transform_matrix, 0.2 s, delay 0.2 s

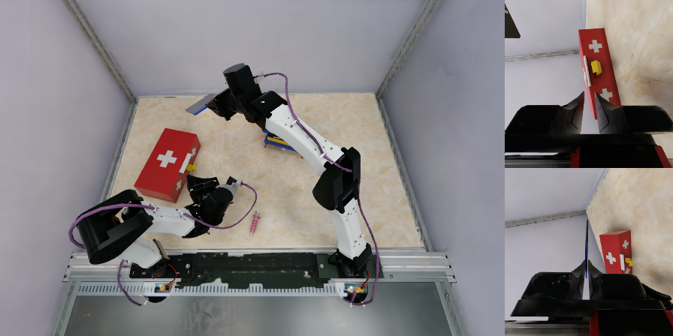R 446 130 283, 66 56 -51, -36 -36 -86, 4. L 276 215 93, 92 33 -22, -20 -8 -98, 21. Camera -107 -19 862, 48 3 -88, 0 -100 -3
right matrix: 0.662 -0.361 0.657 0.446 -0.749 -0.356 0.558 0.130 0.032 -0.862 -0.506 0.283; gripper: 0.004
left matrix: 0.336 -0.204 0.920 0.276 -0.942 -0.081 0.326 0.215 0.008 -0.976 -0.219 0.093; gripper: 0.021

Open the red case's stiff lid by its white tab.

right matrix: 0.662 -0.360 0.658 0.446 -0.749 -0.354 0.560 0.130 0.031 -0.863 -0.504 0.284; gripper: 0.000
left matrix: 0.328 -0.224 0.917 0.295 -0.944 -0.051 0.325 0.234 -0.026 -0.973 -0.229 0.082
